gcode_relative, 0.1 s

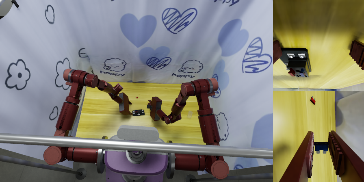R 466 -87 95, 72 35 -61, 65 -1 76, 18. L 433 69 16, 7 -45 -89, 98 17 -1, 91. Camera -119 4 1270, 50 2 -86, 7 -100 2

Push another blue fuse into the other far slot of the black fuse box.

T1 G91 G1 X-0.2 Y16.5 Z-3.8 A6.7 B0.5 C-3.5 S0.0
T2 G91 G1 X0.0 Y0.0 Z0.0 A0.0 B0.0 C0.0 S91.9
